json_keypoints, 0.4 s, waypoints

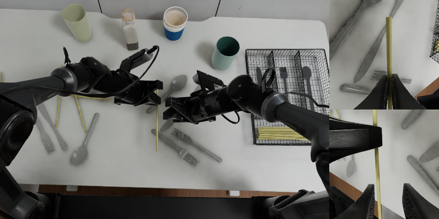R 234 -33 131, 0 66 -75, -2 -75 -66, 28. L 286 13 110, 1 -68 -73, 1 -73 68, 4. Camera -1 -1 845, 33 -1 -94, 1 -100 2
{"right": {"points": [233.7, -112.3, 221.1, 234.4, -15.0, 146.9, 233.5, -51.1, 115.1]}, "left": {"points": [284.8, 94.1, 198.2, 286.3, 4.0, 118.2, 286.0, 21.4, 102.0]}}

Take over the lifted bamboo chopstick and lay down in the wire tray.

{"right": {"points": [233.6, -107.1, 225.8, 234.0, -7.6, 154.5, 233.7, -43.0, 121.5]}, "left": {"points": [284.5, 93.9, 198.3, 285.9, 5.1, 117.0, 285.7, 19.8, 103.4]}}
